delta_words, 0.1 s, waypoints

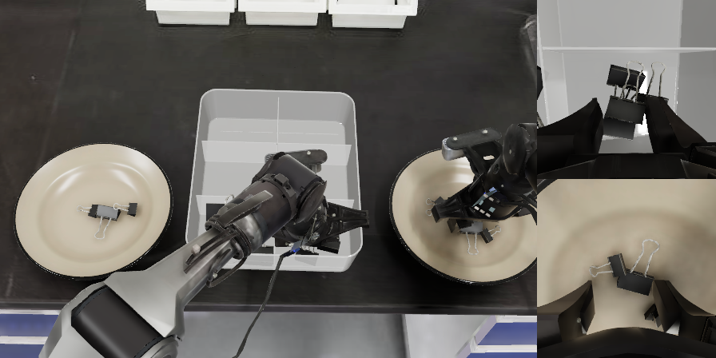R 311 811 444, -3 99 15, -97 1 -24, 53. L 68 820 420, 19 96 21, 98 -19 -4, 33. Camera 853, 1 84 53, 100 -1 0

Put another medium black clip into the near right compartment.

R left 6 down 2 near 4 tipnear 1 ccw 1 open 1 L right 3 up 5 away 4 tipaway 2 tipright 1 close 4
